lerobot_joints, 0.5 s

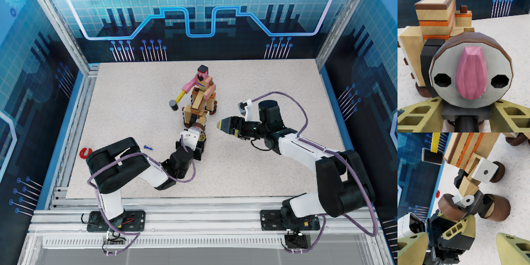R joints 18 81 38 8 -45 38, 301 -82 147, 33 86 -40, 27 -49 -83, 64. L joints -57 106 28 60 -34 -10, 304 19 83, 91 -34 -25, -35 -94 1, 38. Camera -165 -2 933, 49 1 -87, -1 -100 -2
{"right_j1.pos": 17.6, "right_j2.pos": 80.8, "right_j3.pos": 37.8, "right_j4.pos": 8.5, "right_j5.pos": -44.8, "right_j6.pos": 37.6, "right_grip.pos": 69, "left_j1.pos": -57.1, "left_j2.pos": 105.8, "left_j3.pos": 28.2, "left_j4.pos": 60.5, "left_j5.pos": -34.4, "left_j6.pos": -10.2, "left_grip.pos": 41}

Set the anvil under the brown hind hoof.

{"right_j1.pos": 17.6, "right_j2.pos": 80.8, "right_j3.pos": 37.8, "right_j4.pos": 8.4, "right_j5.pos": -44.8, "right_j6.pos": 37.6, "right_grip.pos": 69, "left_j1.pos": -57.1, "left_j2.pos": 105.3, "left_j3.pos": 28.4, "left_j4.pos": 59.5, "left_j5.pos": -34.5, "left_j6.pos": -10.1, "left_grip.pos": 69}
